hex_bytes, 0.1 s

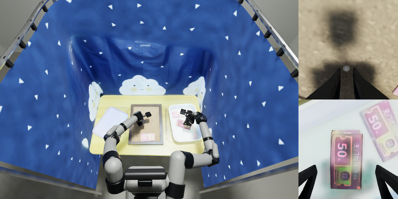R 300 1250 622, -40 90 14, 33 1 94, 82. L -87 1317 624, 12 99 7, 48 0 -88, 17. Camera 1343, -1 83 56, 100 1 0

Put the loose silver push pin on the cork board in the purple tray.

8008008008008008001537FA7F8810800800800D0E
